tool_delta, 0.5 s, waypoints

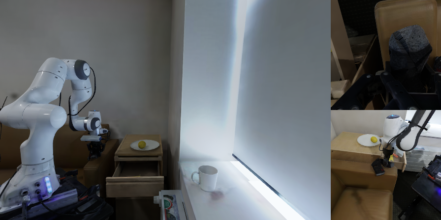R -518 520 1196, 0 100 1, -99 0 11, 49. Camera 732, 0 13 99, 100 -2 0

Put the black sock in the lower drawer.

R508501490500502502461
